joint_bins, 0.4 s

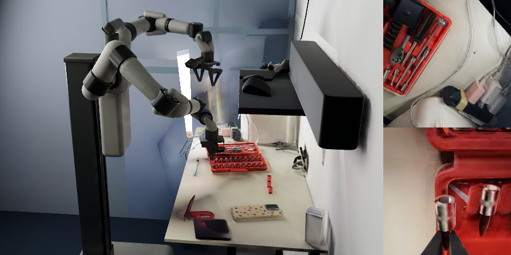R joints -53 17 -79 -97 -10 61 -59, 390 26 37, -1 0 -100, 98 18 -1, 5. L joints -84 75 -64 -122 5 -7 -89, 355 175 339, -3 1 -100, -70 71 2, 89. Camera 489 -1752 825, -10 93 -34, 99 10 0

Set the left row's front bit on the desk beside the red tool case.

120 157 138 123 133 110 124 0 128 128 128 128 128 128 128 253
